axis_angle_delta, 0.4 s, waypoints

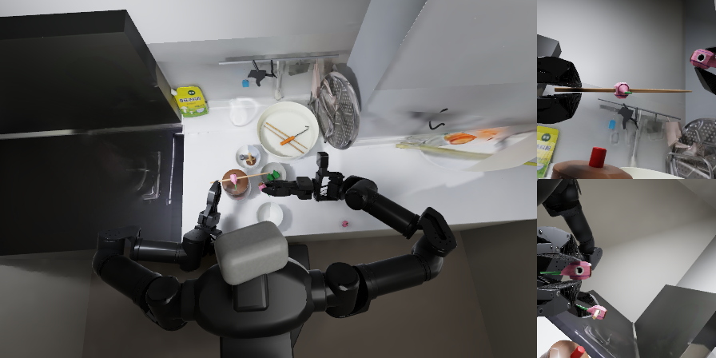R 324 -46 305, 4 99 11, 64 6 -77, 25. L 379 132 224, 87 -30 39, 33 -25 -91, 6. Camera 77 -49 1219, 29 -1 -96, -7 -100 -1

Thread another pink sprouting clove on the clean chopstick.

right position: 2.7 -8.4 -1.0; rotation: 0.58 0.68 -0.44 35.5; gripper: 0.0
left position: -0.2 -0.2 -0.2; rotation: 0.16 -0.98 0.08 1.0; gripper: 0.0
